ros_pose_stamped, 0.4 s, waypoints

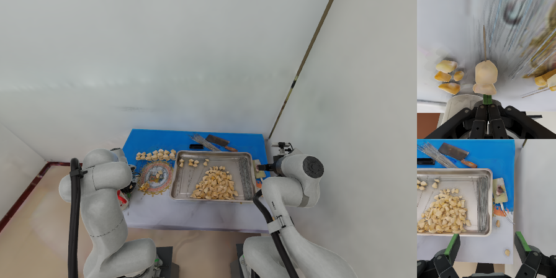R 354 -364 399, 50 0 -86, -1 -100 -1, 90. L 385 492 15, -52 -10 -85, 18 -98 0, 1. Camera -71 -19 1143, 64 -4 -77, -4 -100 2
right_pose: {position: {x: 0.3544, y: -0.3637, z: 0.3986}, orientation: {x: -0.966, y: 0.004, z: -0.260, w: 0.003}}
right_gripper: {position: 0.0903}
left_pose: {position: {x: 0.3852, y: 0.4924, z: 0.0146}, orientation: {x: 0.958, y: 0.085, z: -0.274, w: 0.026}}
left_gripper: {position: 0.0010}

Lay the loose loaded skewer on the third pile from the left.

left_pose: {position: {x: 0.4557, y: 0.4647, z: 0.0962}, orientation: {x: 0.957, y: 0.086, z: -0.275, w: 0.025}}
left_gripper: {position: 0.0000}
